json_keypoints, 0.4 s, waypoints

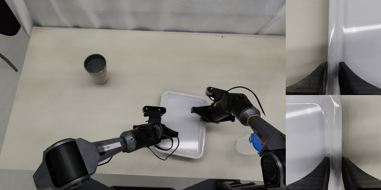R 269 -229 59, 0 14 -99, -16 -98 -14, 15. L 218 -38 61, 25 -18 -95, -15 -98 14, 15. Camera 52 18 912, 34 1 -94, 3 -100 0
{"right": {"points": [269.1, -246.5, 178.1, 271.6, -212.3, 61.8, 265.8, -246.6, 56.8]}, "left": {"points": [187.2, -16.5, 174.8, 215.0, -54.6, 63.1, 220.2, -20.5, 58.2]}}

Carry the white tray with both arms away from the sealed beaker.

{"right": {"points": [248.2, -213.1, 166.9, 251.2, -187.2, 49.4, 248.1, -206.8, 46.7]}, "left": {"points": [161.8, 15.8, 161.8, 193.2, -15.4, 49.9, 196.0, 4.1, 47.0]}}
